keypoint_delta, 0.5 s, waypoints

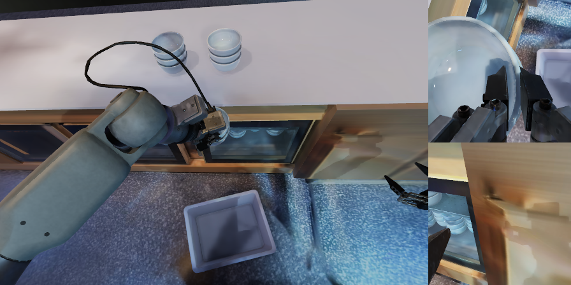R 479 651 244, -33 25 91, 94 0 35, 101. L -39 550 323, 40 84 35, 29 25 -92, 9. Camera 1329, -8 87 48, 100 9 0

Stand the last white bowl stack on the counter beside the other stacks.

L476445578499495511504500494
